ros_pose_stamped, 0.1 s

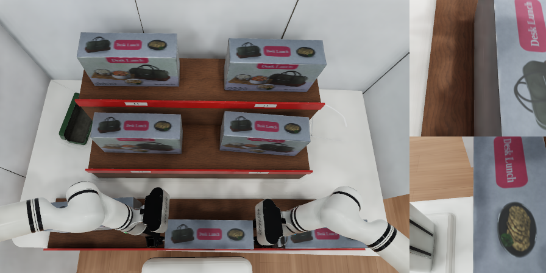R 187 -155 92, -13 37 -92, 99 0 -14, 23. L 189 106 92, -13 -37 -92, -99 1 14, 24. Camera 161 13 955, 35 -3 -94, 0 -100 3
right_pose: {position: {x: 0.1872, y: -0.1550, z: 0.0915}, orientation: {x: -0.703, y: -0.682, z: -0.086, w: 0.181}}
right_gripper: {position: 0.0229}
left_pose: {position: {x: 0.1889, y: 0.1058, z: 0.0916}, orientation: {x: 0.699, y: -0.687, z: 0.082, w: 0.181}}
left_gripper: {position: 0.0236}

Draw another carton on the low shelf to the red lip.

right_pose: {position: {x: 0.1874, y: -0.1629, z: 0.0931}, orientation: {x: -0.703, y: -0.682, z: -0.084, w: 0.182}}
right_gripper: {position: 0.0235}
left_pose: {position: {x: 0.1899, y: 0.1136, z: 0.0934}, orientation: {x: 0.700, y: -0.686, z: 0.083, w: 0.181}}
left_gripper: {position: 0.0234}
